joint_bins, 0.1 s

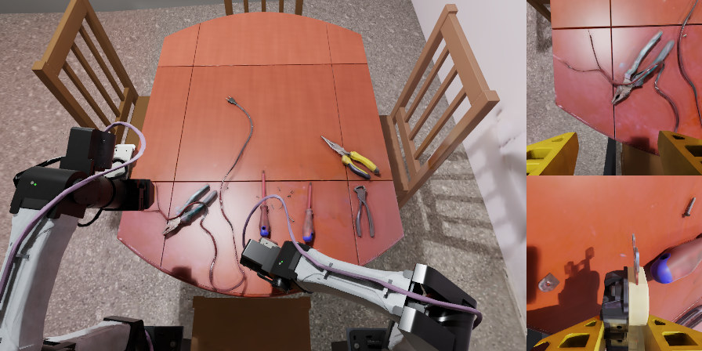R joints 63 97 63 -55 27 -6, 197 -87 68, 41 -20 -89, 84 -30 46, 22. L joints -7 78 90 -79 -3 -7, 283 281 264, 40 0 -92, 0 -100 0, 52. Camera -8 -20 876, 48 3 -88, 1 -100 -3

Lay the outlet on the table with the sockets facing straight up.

134 129 121 131 142 135 47 128 128 128 128 128 128 144
